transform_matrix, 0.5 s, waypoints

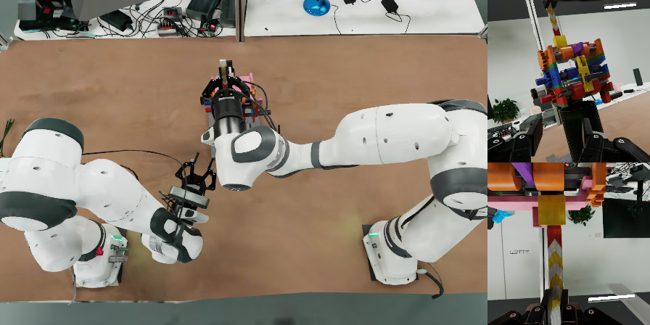R 406 56 461, 99 10 -2, -10 99 -2, 15. L 247 134 214, 92 -36 15, -31 -92 -26, 44. Camera -177 3 1172, 39 0 -92, -1 -100 0
right matrix: -0.013 -0.104 0.995 0.406 -0.018 0.994 0.104 0.056 -1.000 -0.016 -0.015 0.461; gripper: 0.015
left matrix: -0.232 -0.310 0.922 0.247 -0.189 -0.915 -0.355 0.134 0.954 -0.257 0.154 0.214; gripper: 0.044

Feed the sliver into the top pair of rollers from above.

right matrix: 0.013 -0.092 0.996 0.402 0.027 0.995 0.092 0.049 -1.000 0.025 0.015 0.450; gripper: 0.000
left matrix: -0.232 -0.310 0.922 0.247 -0.188 -0.915 -0.356 0.135 0.954 -0.256 0.154 0.214; gripper: 0.045
